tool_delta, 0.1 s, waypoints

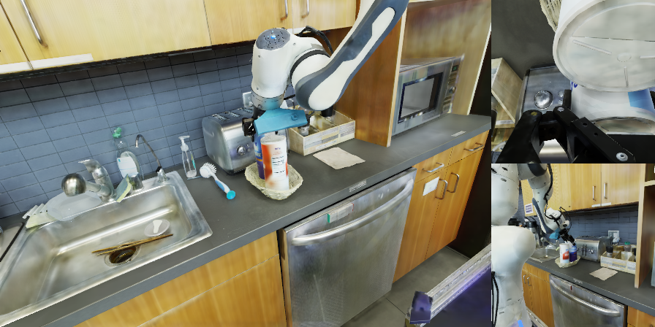R 25 261 753, -10 82 57, -98 2 -21, 75. Camera 435, -6 42 90, 99 14 0

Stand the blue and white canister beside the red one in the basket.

R512498504497501499459
